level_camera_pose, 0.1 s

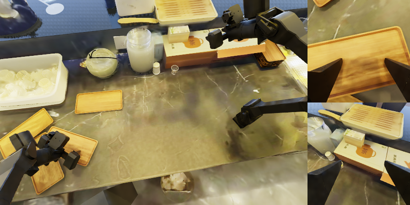R 267 449 534, -38 66 65, 86 -2 52, 86. L -380 699 101, 17 91 37, 87 3 -49, 86. Camera 732, 0 91 42, 100 0 0
R567612384462566565586498552086 L405675275517591537587503451086

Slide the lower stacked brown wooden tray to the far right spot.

R567612384462566565585498552086 L407675276517591537588502453086
